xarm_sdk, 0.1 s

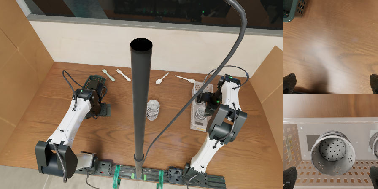R 367 -361 133, 0 14 -99, 99 -13 -2, 91. L 240 244 177, 15 5 -99, 23 -97 -1, 92. Camera -112 -8 930, 56 4 -83, 9 -100 2
right.set_servo_cartesian([366.5, -361.0, 132.6, -179.0, -8.1, 82.4])
right.set_gripper_position(837)
left.set_servo_cartesian([239.7, 243.7, 176.9, -179.3, -9.3, 13.1])
left.set_gripper_position(842)

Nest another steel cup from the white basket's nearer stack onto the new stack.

right.set_servo_cartesian([365.8, -363.0, 110.0, -179.0, -7.9, 82.3])
right.set_gripper_position(850)
left.set_servo_cartesian([239.7, 243.7, 176.9, -179.3, -9.4, 13.1])
left.set_gripper_position(846)
